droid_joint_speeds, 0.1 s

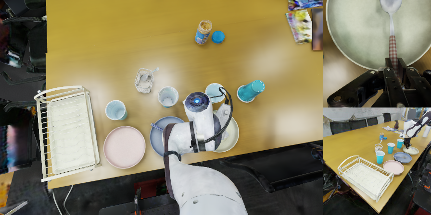R joints -24 21 -3 -123 -24 140 -67, 474 -294 79, -16 -24 -96, -85 53 1, 14. Camera 433 -97 864, 22 -3 -98, -22 -98 -2

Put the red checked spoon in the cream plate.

[-0.01, 0.06, 0.01, 0.04, 0.01, -0.02, -0.04, 1.00]
